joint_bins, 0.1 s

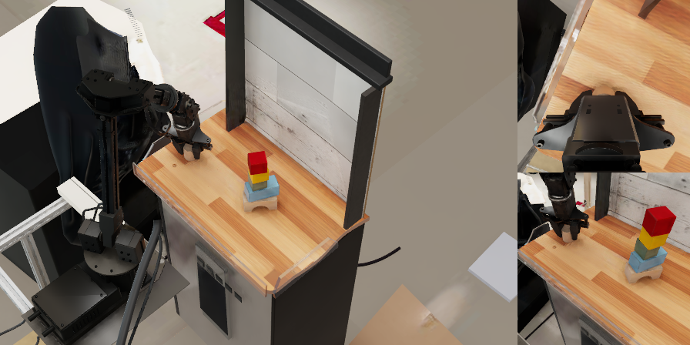R joints 28 16 33 3 32 0, 280 137 23, 16 7 -98, 42 -91 0, 27. Camera -355 -720 1241, 44 46 -77, 72 -69 0

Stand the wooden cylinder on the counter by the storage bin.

128 127 128 128 127 128 255
